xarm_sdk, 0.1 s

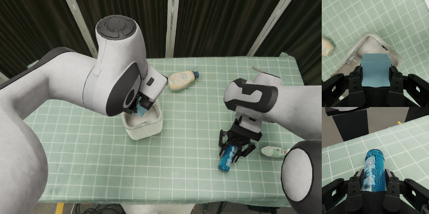R 368 -265 32, -67 28 -69, 38 92 0, 38. L 481 63 251, 1 -2 -100, -87 50 -1, 42. Camera 206 -19 874, 39 2 -92, 4 -100 -1
right.set_servo_cartesian([367.7, -265.2, 32.3, -179.9, -46.1, 157.4])
right.set_gripper_position(383)
left.set_servo_cartesian([480.9, 62.7, 250.6, -179.2, -0.8, -120.0])
left.set_gripper_position(420)

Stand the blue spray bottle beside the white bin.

right.set_servo_cartesian([369.3, -260.5, 69.7, -179.9, -45.0, 157.3])
right.set_gripper_position(0)
left.set_servo_cartesian([490.9, 66.6, 246.6, -180.1, -0.1, -120.2])
left.set_gripper_position(19)
